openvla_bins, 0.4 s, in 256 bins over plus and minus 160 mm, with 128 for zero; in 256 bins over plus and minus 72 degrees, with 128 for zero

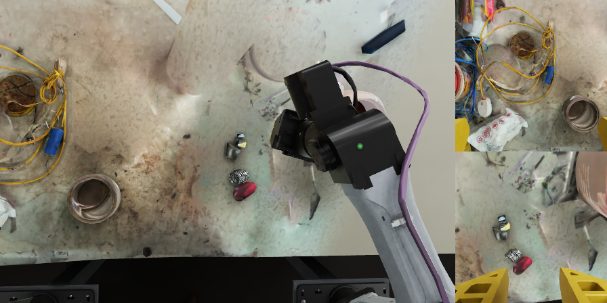R 114 -25 690, -12 -7 99, 95 28 14, 34. L -385 27 522, -5 -46 89, 100 3 7, 93. Camera 860, 8 -2 -100

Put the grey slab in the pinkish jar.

89 135 183 121 131 135 94 128 128 128 128 128 128 255
